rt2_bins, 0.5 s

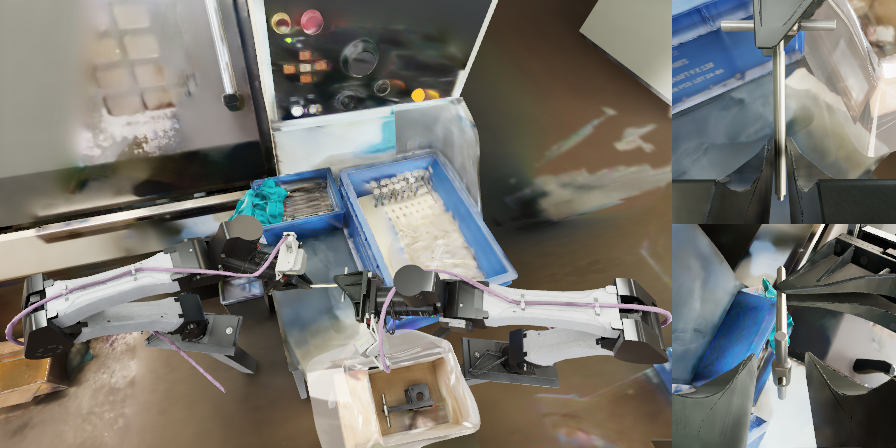R 80 37 326, 3 90 -43, 1 43 90, 36. L 83 112 305, -4 -91 -41, -100 3 1, 9. Camera -164 41 1043, 48 3 -88, 9 -100 2

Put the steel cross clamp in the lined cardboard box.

0 128 128 128 127 128 128 255 129 135 124 128 128 129 255
